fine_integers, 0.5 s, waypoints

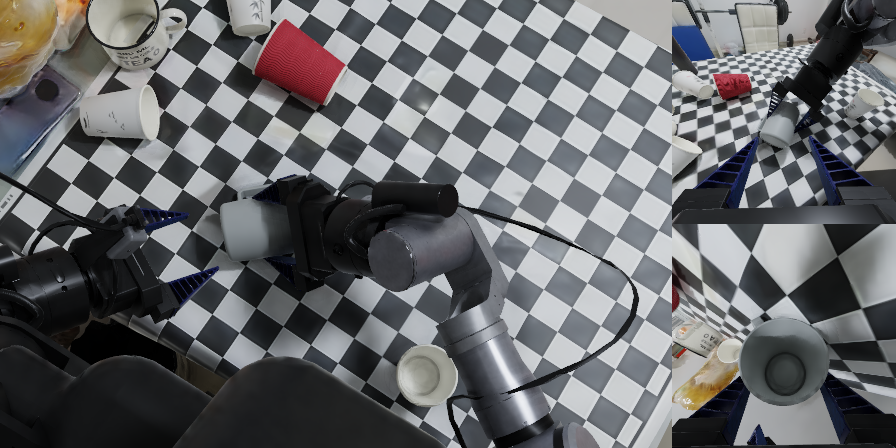R 273 181 45, -11 67 -73, -69 -59 -43, 80. L 202 224 146, 73 -45 -51, -48 -87 10, 76. Camera 151 0 1094, 16 10 -98, 51 -86 0
27257,18077,4505,-22964,8631,4850,8036,20205,22420,14635,24160,-5430,13370,7578

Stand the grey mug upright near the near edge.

26290,15762,8855,-23485,3669,2681,7391,20198,22404,14635,24160,-5423,13368,7480
